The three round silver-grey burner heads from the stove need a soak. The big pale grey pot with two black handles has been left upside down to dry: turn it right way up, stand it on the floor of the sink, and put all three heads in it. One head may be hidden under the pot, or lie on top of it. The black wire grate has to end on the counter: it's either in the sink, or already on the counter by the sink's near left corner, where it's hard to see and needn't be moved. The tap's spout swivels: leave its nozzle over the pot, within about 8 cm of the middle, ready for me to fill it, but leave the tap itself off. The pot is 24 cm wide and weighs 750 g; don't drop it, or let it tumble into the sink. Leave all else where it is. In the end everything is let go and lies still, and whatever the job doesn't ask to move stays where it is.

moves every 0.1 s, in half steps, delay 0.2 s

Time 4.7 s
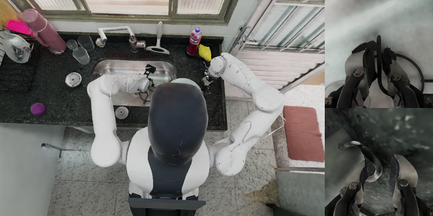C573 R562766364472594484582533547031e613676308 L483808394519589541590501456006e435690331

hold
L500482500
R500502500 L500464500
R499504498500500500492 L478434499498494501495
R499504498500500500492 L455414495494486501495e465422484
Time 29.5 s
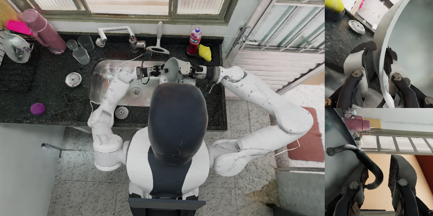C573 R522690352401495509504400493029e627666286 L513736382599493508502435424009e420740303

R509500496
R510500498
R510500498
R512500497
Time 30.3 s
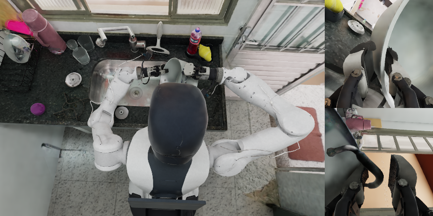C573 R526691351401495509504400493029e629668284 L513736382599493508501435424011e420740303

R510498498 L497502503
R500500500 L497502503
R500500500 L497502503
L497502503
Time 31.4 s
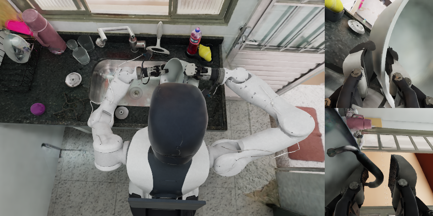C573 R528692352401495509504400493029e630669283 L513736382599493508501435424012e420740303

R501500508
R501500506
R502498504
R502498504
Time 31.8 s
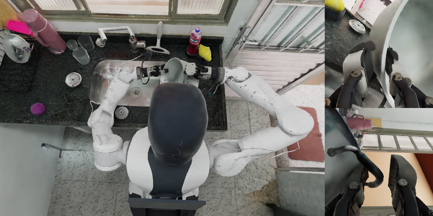C573 R528693353400495509504400493029e629669284 L513737382599493509502435424012e419740303

R502498504
R502498504
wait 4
R500500500
R501502497500500504500
R501502497499500507500
R500506496499500507500
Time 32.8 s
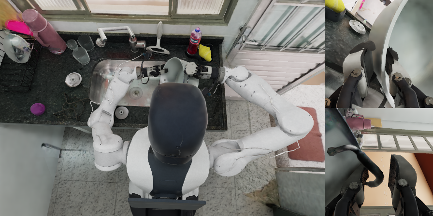C573 R528693353401495509505400492029e629669284 L513736382599493509502435424012e419740303

R499506494501498506500
R499506494500498504514
R498506494
R498506496498500501495
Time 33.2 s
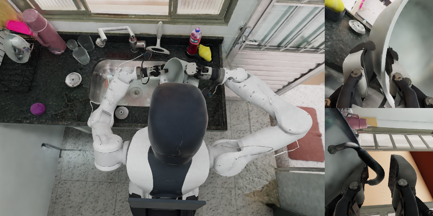C573 R529693353401490509510401492031e629670285 L513736382599493509502435424012e419740303

R498508496498500501488
R498508496498498501491 L502496499
R498504496
hold
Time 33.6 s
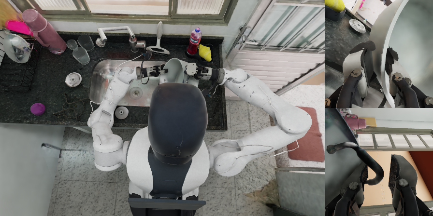C573 R529693353401488509511401492030e630671285 L513737382599493508502435424012e419740303

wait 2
R502500499
R506502499
R511502500
R513502501
R515502500
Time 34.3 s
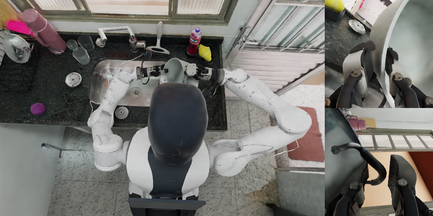C573 R529693352401488508511401492029e630671285 L513736382599493509502435424012e419740303

R515502500
R516500502
R514502503
R514502503
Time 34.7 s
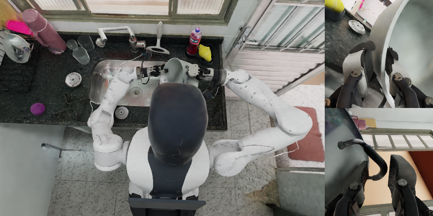C573 R531694352401488508511401492029e631672284 L513736382599493509502435424012e419740303

R513502501
R513500501
R512500502
R507500501
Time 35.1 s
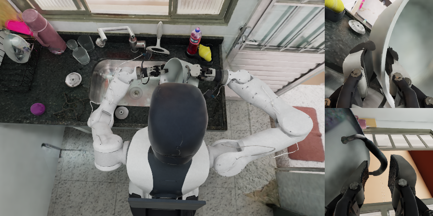C573 R534694352401488508511401492029e631673283 L513736382599493509502435424012e419740303

R504500500
hold
hold
hold
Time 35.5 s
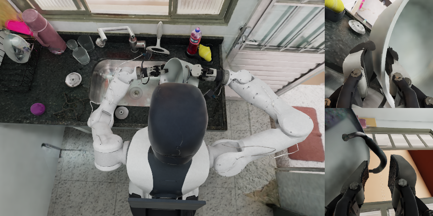C573 R535694352401488508511401492029e632673282 L513736382599493509502435424012e419740303

hold
R515500500
R528498499
R555502503496506500500 L490508502500498504490
R573506504491508499500 L479514502497496508490
R568524517473520498509 L453528507493492518490
R551540528459532496509e527548436 L434538508490490524490
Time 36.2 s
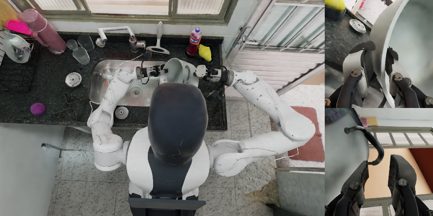C573 R542695351401489509511401495029e635676277 L512737382599495509504435424012e418740303

R540548528454534498514e526558433 L420544510490488528490e454490474
R540544527454534500509 L419546508491488530490e459488474
R540548527452534499513 L417544509491488530490
R538546527454534498509 L415544510491488530490
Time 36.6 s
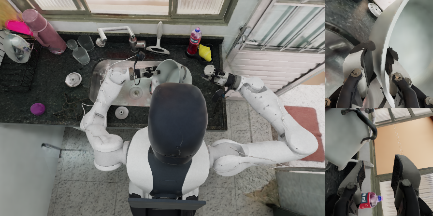C573 R552704357405499532509403523041e639685266 L499746384598513516521432430012e410738299

R539544529454534498513 L415546510489488531490
R538544527454534498509 L417546509489488531490
R538544527453534496513 L417546509489488531490
R536546528451534497509 L417546509489488531490
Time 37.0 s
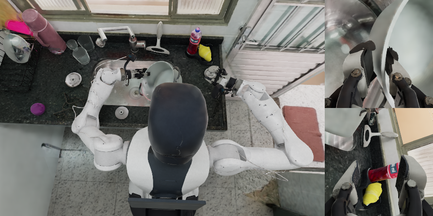C573 R560715363416517552516417553056e641696257 L482756386591535522541433438012e402733295

R536546528453534496513 L417546509489488531490e483486490
R538552527452534494509 L417546509490488533490e486490493
R537554526450532495513 L416546512491486530490
R540556528449534493509 L413546511489486531490
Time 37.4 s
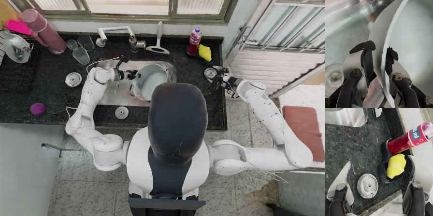C573 R568724369432539562532440573071e641695257 L466766388578556526560440447012e397729293

R543558530449534493513e485438556 L413546511489488531490
R540560528449534493509e479448563 L415546510489488531490
R539560529450534495513 L417544509489488531490
R540558528449532493508 L421544508488488529490
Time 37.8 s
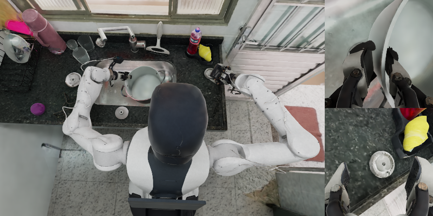C573 R575735375448563558550468580087e638681267 L449775390562574527576452457012e395726293

R540554528451532493512 L441532505492492521490
R540552528453532492508 L460520504495494513490
R528540521465522495508 L479508502499498507490
R520526516479514496500e479504542 L489502500
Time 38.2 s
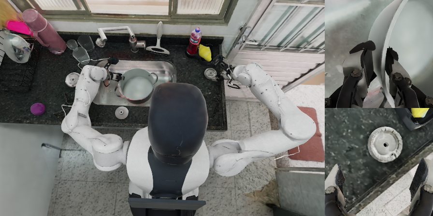C573 R583746381462582542568494573101e631671281 L436783391547584526586463466012e395724295

R509514507490506498500e493510518 L496500500
R502504504 L496500500
R499500503 L496500500
L496500500
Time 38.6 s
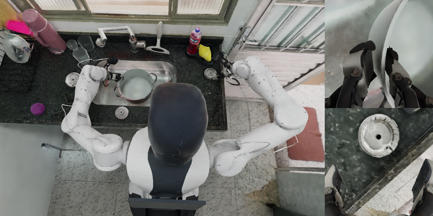C573 R586750383467588533574502567106e627670289 L435784392545585526587464466012e395724295

L496500500
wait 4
R495510504 L500506500
R493520509 L501512502502500499490
R484544520 L502528504506500498490
R479560528 L505542502507500495490
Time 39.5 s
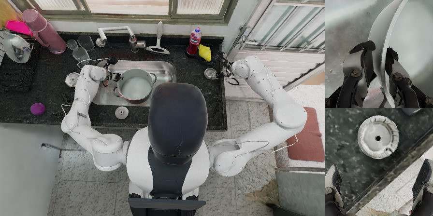C573 R585751384467588533574502567106e626670291 L434784392545586527587465466012e395724295

R477564523 L504548498507500495490
R482558519 L504546498507500495490
R488540512e492526523 L504536498
R492526508e497522512 L503528497
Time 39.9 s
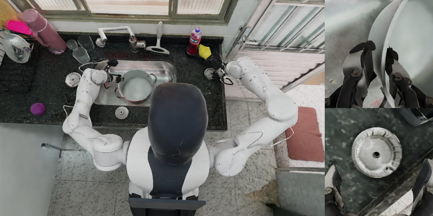C573 R581762389467588534574502567106e622673298 L434791393547583531586465464012e396727294

R497512503498502501460 L504516498
R503506501500502500460 L504512498
R503504497500500500460 L503510497
R501502497500500500460 L503510497
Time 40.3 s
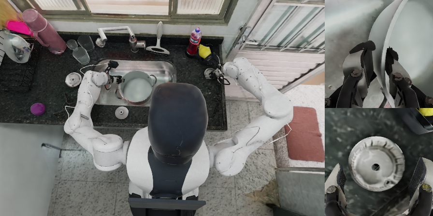C573 R580766391467588534574502567086e621676301 L434794393548582532586464463012e397728294

R501502497500500500460 L503510497
R501502497500500500460 L503508497
L503508497
L502508495
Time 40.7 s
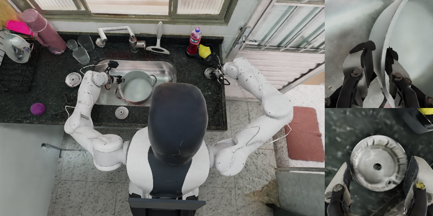C573 R580766391467588534574502567078e621676300 L434794393548582532586464463012e397728294

L502508495
L503508497
L501508497498500501523
L500506496498500501523
L498486494498500501519
L495464498498500501505
L481422495502498504508
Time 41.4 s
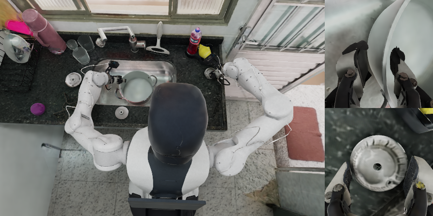C573 R580766391467588534574502567078e622676300 L435795393548582532586464464031e396728294

L468390492502496506507
L437382475504494509524
L416392462505494511521
L399400452503492516533
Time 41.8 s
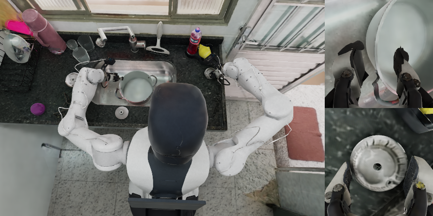C573 R580766391467588534574502567078e622676300 L431779391546583533587465466043e391721290

L399402452503492516522
L401400451502492514533e461420438
L401400451502492514522e470410439
L397416457503490516533
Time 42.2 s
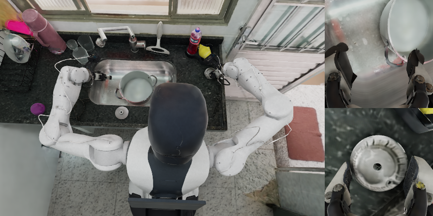C573 R580766391467588534574502567078e622676300 L412758382536586537592474470081e381706278

L392434461502490519522
L383474471500488522515
L375502482500486522500
L373540487496486521500
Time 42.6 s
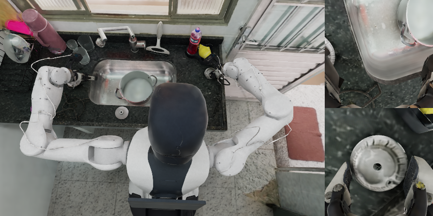C573 R580766391467588534574502567078e622676300 L392742374525588541596484476117e376689268

L374556495497486523500
L410548499499490513500
L443532498499492507500
L471514499500496504500
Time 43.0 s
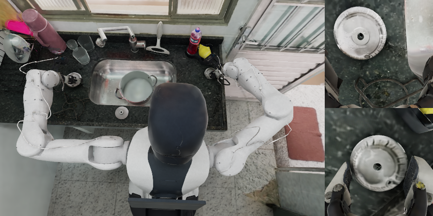C573 R580766391467588534574502567078e622676300 L367749373507590542599499485119e376685267

L491504499
hold
hold
hold
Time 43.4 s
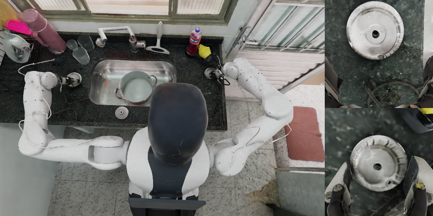C573 R580766391467588534574502567078e622676300 L362752373504590543599502487119e376688268

L498510505
L498520512
L501540528
L498552542
L505554542
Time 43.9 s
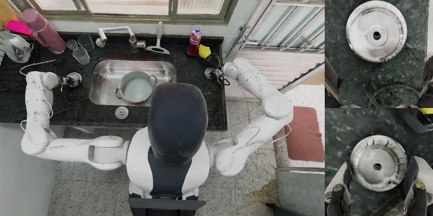C573 R580766391467588534574502567078e622676300 L361755374503591542599503487119e377693270

L506546534
L502534521
L505522513
L501508506500500500460
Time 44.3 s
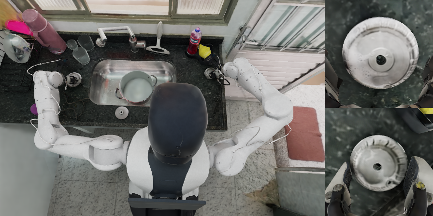C573 R580766391467588534574502567078e622676300 L361765381504591542599502487119e379705276

L502502504500500500460
L501500502500500500460
L500500500500500500460
L500500500500500500460
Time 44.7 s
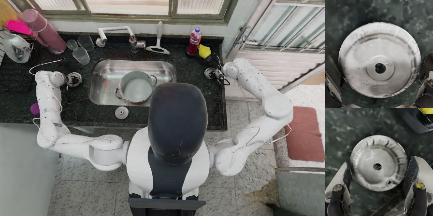C573 R580766391467588534574502567078e622676300 L361767382504591542599502487111e380707278

hold
L500486500
L500474500
L534462503501514502490
L568458501502530504490
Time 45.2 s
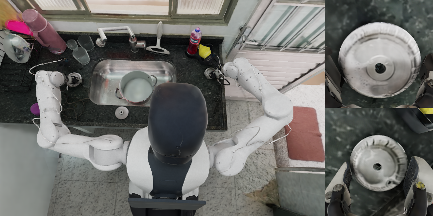C573 R580766391467588534574502567078e622676300 L362767382504591541599502487111e380707278

L609470501501548506490
L629484497499558509490
L643498498499560507490
L645502499500556504490
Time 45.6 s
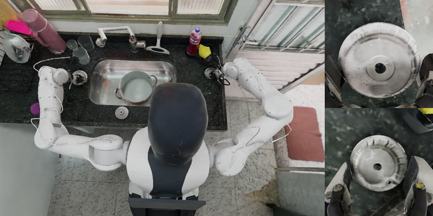C573 R580766391467588534574502567078e622676300 L377761381511591539593505464111e380705277

L643512500499552503490
L641518499500548500490
L641530499499542498490
L638538498498540496490
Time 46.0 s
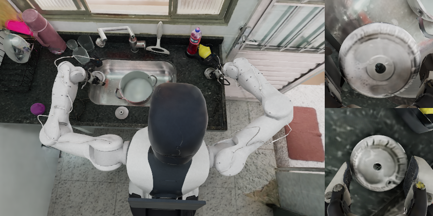C573 R580766391467588534574502567078e622676300 L406763381522592532572507431111e382710281

L638542498499538494490
L636544499499536494490
L638544498498536494490
L640544497498538494490e549526555
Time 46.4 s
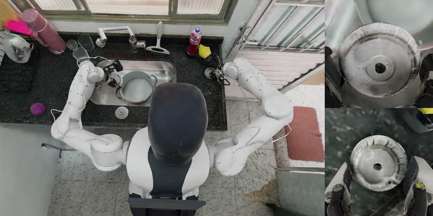C573 R580766391467588534574502567078e622676300 L433771380531592524551505414111e389719289

L630548499498534496490e549520553
L619552499498532496490
L589574499498522496490
L559594501499512498490
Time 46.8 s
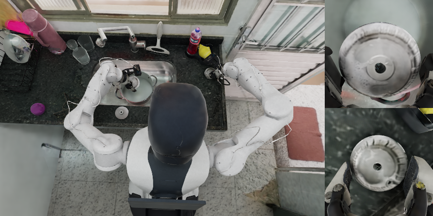C573 R580766391467588534574502567078e622676300 L460781379538591514528503404111e399725299

L530612498
L522614495e535530505
L511590495e520512507
L503564497
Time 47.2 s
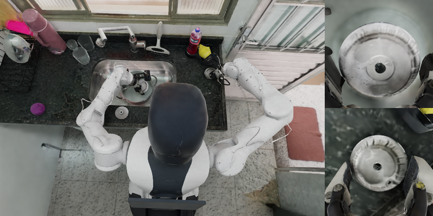C573 R580766391467588534574502567078e622676300 L471799380541591511520503402111e409733303

L503532503
L502518499
L502506499e494490507
Le493488505
